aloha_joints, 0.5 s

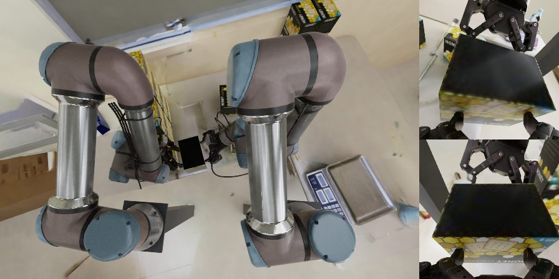R joints 101 -36 136 -184 -51 82, 307 69 232, -17 60 -78, 97 25 -2, 88. L joints 85 -24 144 -212 -134 -121, 279 172 230, -10 -69 -72, -91 -22 34, 88. Camera 83 1 1175, 29 4 -96, -1 -100 -4
[1.478, -0.416, 2.521, -3.699, -2.346, -2.104, 1.00, 1.770, -0.627, 2.382, -3.213, -0.894, 1.430, 1.00]

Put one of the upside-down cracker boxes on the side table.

[1.326, -0.384, 2.500, -3.864, -2.332, -2.312, 1.00, 1.660, -0.663, 2.411, -3.118, -0.899, 1.287, 1.00]
